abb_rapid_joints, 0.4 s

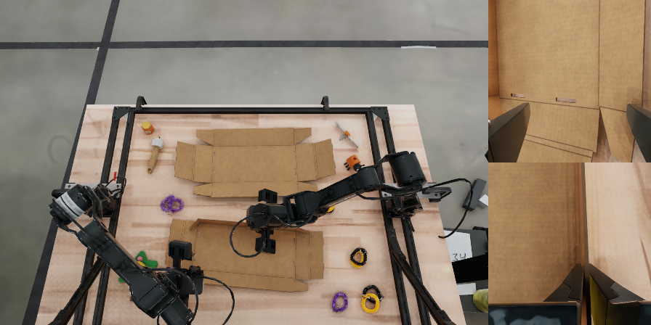R joints 10 115 61 -2 7 12, -57 -7 25, 3 59 -81, 100 -7 -1, 3. L joints -46 115 75 -56 -29 -41, -188 175 52, 40 -30 -86, -90 7 -44, 73. Camera -301 6 1047, 41 1 -91, 0 -100 -1
T_ROB_R: MoveAbsJ [10.2,115.2,61.3,-2.0,7.5,11.8], vmax, fine, tool0;
T_ROB_R: g_MoveTo 2.6;
T_ROB_L: MoveAbsJ [-46.3,115.3,75.0,-55.7,-29.1,-40.6], vmax, fine, tool0;
T_ROB_L: g_MoveTo 72.5;

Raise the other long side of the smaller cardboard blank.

T_ROB_R: MoveAbsJ [10.4,115.4,61.5,-2.6,7.8,12.0], vmax, fine, tool0;
T_ROB_R: g_MoveTo 0.4;
T_ROB_L: MoveAbsJ [-48.7,120.7,81.3,-60.4,-31.4,-43.7], vmax, fine, tool0;
T_ROB_L: g_MoveTo 80.2;
